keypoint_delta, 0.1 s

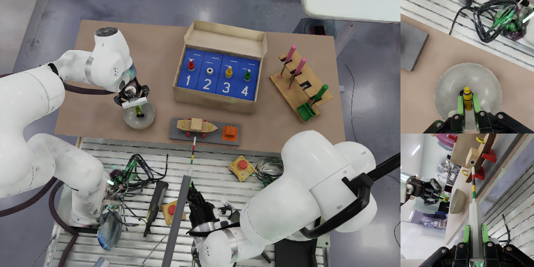R -24 1096 245, -31 24 92, 50 87 -6, 19. L -227 1072 532, 12 96 -27, -90 0 -43, 12. Camera 1162, 1 93 37, 100 -1 0

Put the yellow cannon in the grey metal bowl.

R500500500509516499491484501 L501525508510500505488500495
